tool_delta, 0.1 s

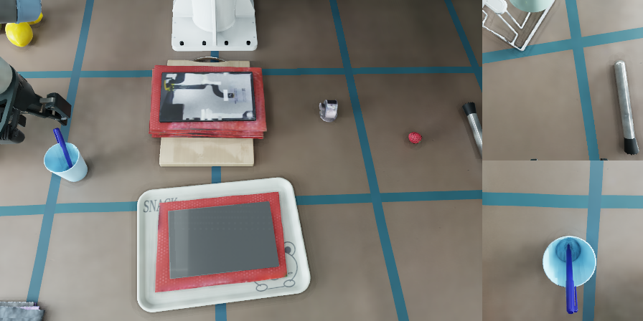R -378 625 364, -1 99 15, -100 0 -5, 80. L 821 572 435, 2 100 5, -99 2 12, 61. Camera 799, 4 91 41, 100 -5 0

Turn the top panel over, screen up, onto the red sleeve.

R501500497500500500499 L500500500500500500499
